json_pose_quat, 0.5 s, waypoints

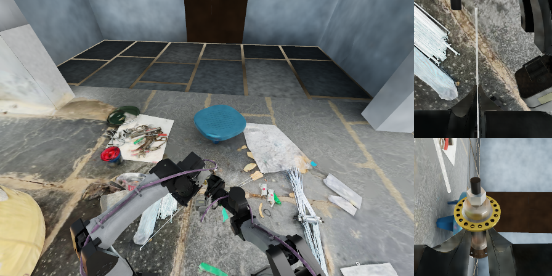R 363 -43 219, 64 76 -5, 5 2 100, 17. L 240 43 223, 21 -16 -97, -64 -77 -2, 1. Camera -44 -53 876, 70 2 -71, 3 -100 0
{"right": {"position": [0.363, -0.043, 0.219], "rotation": [0.230, 0.256, 0.676, 0.652], "gripper": 0.017}, "left": {"position": [0.240, 0.043, 0.223], "rotation": [0.037, 0.931, -0.341, 0.126], "gripper": 0.001}}

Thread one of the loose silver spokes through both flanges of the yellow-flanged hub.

{"right": {"rotation": [0.230, 0.255, 0.676, 0.652], "gripper": 0.000}, "left": {"position": [0.239, 0.039, 0.234], "rotation": [0.048, 0.928, -0.344, 0.138], "gripper": 0.000}}
